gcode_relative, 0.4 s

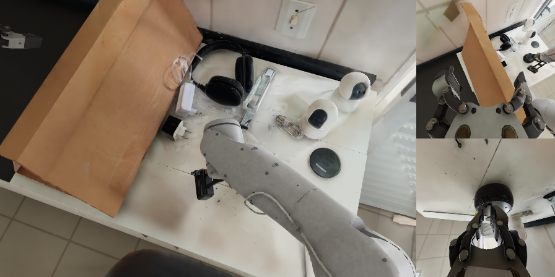R 459 -21 59, 16 -29 -94, 87 49 0, 14. L 456 446 432, 76 -33 -56, -39 -92 1, 121. Camera 177 -13 904, 37 15 -92, 37 -93 0

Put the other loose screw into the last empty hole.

T1 G91 G1 X-0.5 Y0.4 Z8.4 A0.3 B0.1 C0.0 S12.9
